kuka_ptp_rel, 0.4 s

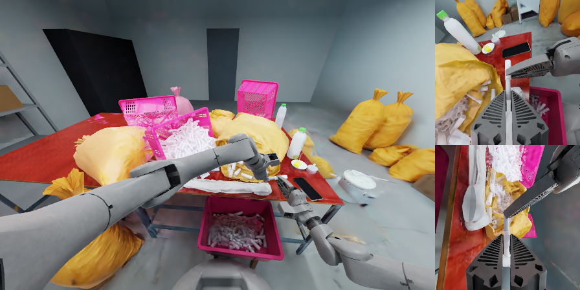R joints -55 -73 -53 -109 -19 -27 -44, 547 -316 100, 99 14 -8, 8 1 100, 17. L joints -6 4 70 -85 -10 61 -33, 549 -247 110, 30 -50 -81, -95 -10 -29, 12. Base. Camera 46 24 659, 83 0 -55, 0 -100 0

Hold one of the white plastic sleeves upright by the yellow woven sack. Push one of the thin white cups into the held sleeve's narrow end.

R: PTP_REL {A1 -0.01, A2 0.00, A3 0.00, A4 0.00, A5 0.00, A6 -0.09, A7 0.11}
R: GRIP(3.9)
L: PTP_REL {A1 -0.26, A2 -1.35, A3 0.13, A4 1.74, A5 0.07, A6 -0.40, A7 0.00}
L: GRIP(5.7)
